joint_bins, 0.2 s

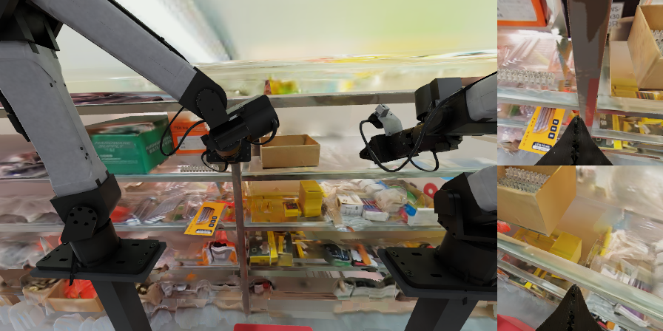R joints -9 51 17 0 -28 -18, 283 -274 418, 79 35 -51, 41 -91 0, 0. L joints -68 86 46 -28 -60 -62, 244 97 435, 87 14 -47, 14 -99 -5, 0. Camera -245 1 598, 93 9 -37, 8 -100 -4

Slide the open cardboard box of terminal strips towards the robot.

137 141 124 151 131 134 0 124 158 143 134 117 120 0
